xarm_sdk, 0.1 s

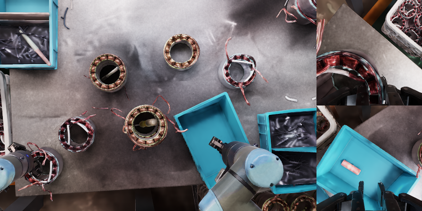R 419 -525 207, 0 0 -100, 53 85 0, 26. L 376 83 43, 0 1 -100, 74 67 0, 23. Camera 560 -254 1158, -1 -8 -100, 0 -100 8
right.set_servo_cartesian([418.6, -525.1, 207.3, -180.0, -0.3, 148.1])
right.set_gripper_position(253)
left.set_servo_cartesian([376.4, 83.1, 43.5, 179.8, -0.3, 132.3])
left.set_gripper_position(225)

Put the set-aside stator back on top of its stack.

right.set_servo_cartesian([418.7, -525.1, 207.5, -180.0, -0.2, 148.1])
right.set_gripper_position(256)
left.set_servo_cartesian([378.3, 82.0, 48.5, 179.8, 0.1, 132.4])
left.set_gripper_position(3)
